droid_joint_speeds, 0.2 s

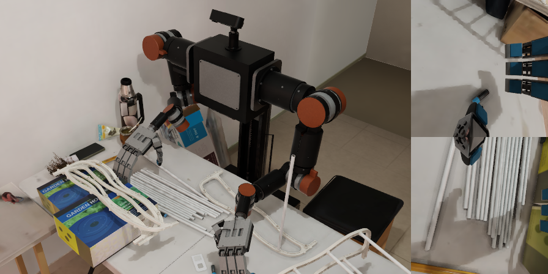R joints 95 -109 43 83 -65 -51 -126, 377 -189 97, -22 -5 -97, -87 47 17, 140, tips -102 -34 149, -164 -200 127, -134 -218 125, -104 -235 124. L joints -98 -89 -81 79 -102 36 -62, 566 483 98, -19 30 -94, 58 80 14, 51, tips -101 61 138, -105 125 139, -78 141 138, -49 152 132. Camera 1417 1106 1380, -62 -55 -56, -67 75 0

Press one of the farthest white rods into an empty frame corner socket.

[-0.29, -0.05, 0.47, 0.13, -0.21, 0.34, -0.40, 0.00, 0.000, 0.000, 0.000, 0.000, 0.000, 0.000, 0.000, 0.000, 0.000, 0.000, 0.000, 0.000, 0.00, 0.00, 0.00, 0.00, 0.00, 0.00, 0.00, 0.63, 0.000, 0.000, 0.000, 0.000, 0.000, 0.000, 0.000, 0.000, 0.000, 0.000, 0.000, 0.000]
